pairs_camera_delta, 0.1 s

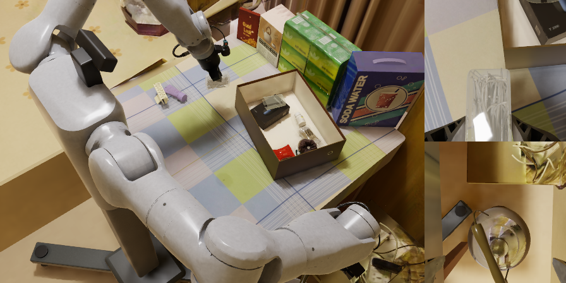R 307 297 1026, 14 47 87, 60 66 -45, 74. L 16 -218 1376, 31 40 87, 26 84 -48, 29. Camera 1174, 0 -57 -82

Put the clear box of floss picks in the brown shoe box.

R: position x=+0 y=+0 z=+0 grip=+1 | L: position x=+50 y=+2 z=-31 rotation rx=+0.5 ry=+5.0 rz=+6.2 grip=-29
